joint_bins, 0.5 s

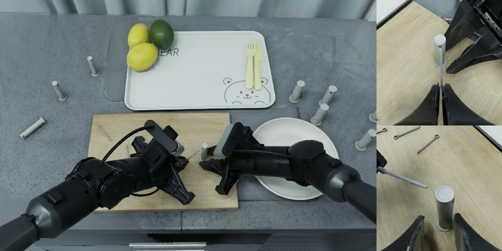R joints 24 98 -51 85 37 -113, 319 -19 36, 28 76 -59, 93 -36 -3, 26. L joints -39 80 -52 -17 21 21, 285 36 84, 47 -51 -72, -73 -68 1, 2. Camera 5 11 705, 51 2 -86, 3 -100 -1

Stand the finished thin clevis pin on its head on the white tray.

128 129 129 131 129 125 66 128 128 128 129 128 127 0
